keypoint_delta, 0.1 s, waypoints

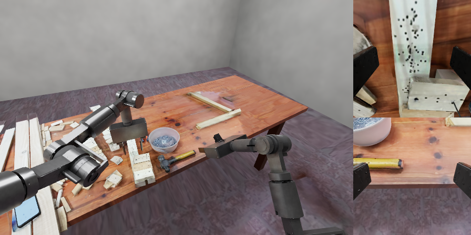R 160 591 586, -37 67 64, 87 1 49, 94. L -225 648 616, 0 100 0, 93 0 36, 79. Base. Camera 702, 0 58 81, 100 0 0

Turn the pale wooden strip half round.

R501500500500499501500499500 L498526500496500498504500502 B500500500
